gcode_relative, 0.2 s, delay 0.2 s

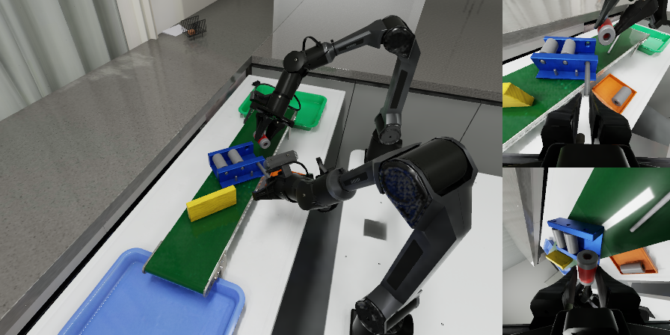R 342 -96 153, 21 62 -75, -59 -53 -61, 30. L 280 24 108, 57 -61 -56, -73 -68 0, 9. Camera 152 588 683, 23 -70 -67, -95 -31 0

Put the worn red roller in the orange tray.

T1 G91 G1 X-16.7 Y0.7 Z1.7 A-1.5 B3.0 C-7.5 S0.0
T2 G91 G1 X0.0 Y0.0 Z0.0 A0.0 B0.0 C0.0 S0.0
